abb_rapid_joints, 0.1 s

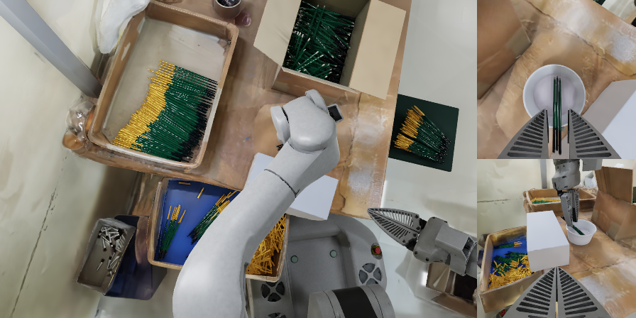R joints -92 -32 -6 -152 3 -45 27, 322 -6 115, 51 64 -57, 78 -63 0, 0. L joints -19 47 82 -98 -22 61 -55, 527 153 73, 5 -20 -98, -96 -28 1, 33. Camera 376 375 932, 14 -8 -99, -12 -99 6
T_ROB_R: MoveAbsJ [-92.1,-32.1,-6.4,-151.8,3.4,-44.9,27.1], vmax, fine, tool0;
T_ROB_R: g_MoveTo 0.0;
T_ROB_L: MoveAbsJ [-18.8,47.2,82.1,-97.7,-21.7,60.6,-54.6], vmax, fine, tool0;
T_ROB_L: g_MoveTo 33.1;

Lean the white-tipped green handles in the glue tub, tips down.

T_ROB_L: MoveAbsJ [-18.8,47.2,82.1,-97.7,-21.7,60.5,-54.6], vmax, fine, tool0;
T_ROB_L: g_MoveTo 35.7;
